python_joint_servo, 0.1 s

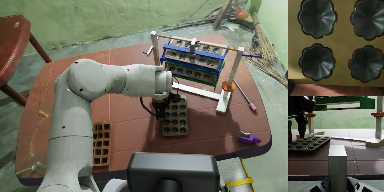R joints 19 86 -89 -108 3 -53 12, 140 -162 44, 97 24 -3, 24 -97 -1, 14. L joints -14 -82 53 -77 -71 34 -30, 466 67 20, 7 1 -100, -100 -1 -7, 82. Camera -4 -11 851, 54 17 -82, 9 -99 -14
right.servo_j([0.323, 1.502, -1.547, -1.887, 0.058, -0.925, 0.217])
right.gripper.move(0.014)
left.servo_j([-0.247, -1.436, 0.931, -1.340, -1.239, 0.593, -0.532])
left.gripper.move(0.082)

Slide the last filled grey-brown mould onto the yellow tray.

right.gripper.move(0.000)
left.servo_j([-0.242, -1.474, 0.943, -1.301, -1.188, 0.531, -0.592])
